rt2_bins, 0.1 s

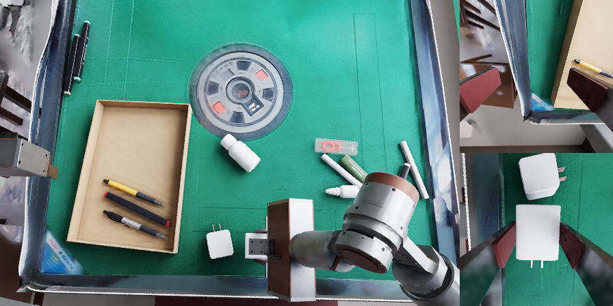R 340 -17 49, 0 34 -94, 100 0 0, 48. L 467 424 111, 0 1 -100, 0 -100 -1, 84. Camera 350 26 763, 24 3 -97, 2 -100 -2

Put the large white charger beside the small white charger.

0 128 128 125 128 128 128 245 128 128 128 128 128 128 0
